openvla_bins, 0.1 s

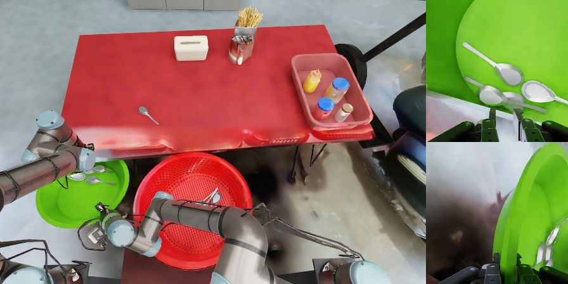R -456 293 1087, -53 -1 85, -49 -82 -32, 18. L -568 78 1150, -3 50 87, -92 32 -22, 26. Camera 1078, 3 -49 -87

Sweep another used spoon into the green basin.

128 128 128 128 128 128 0 129 128 124 128 128 128 75
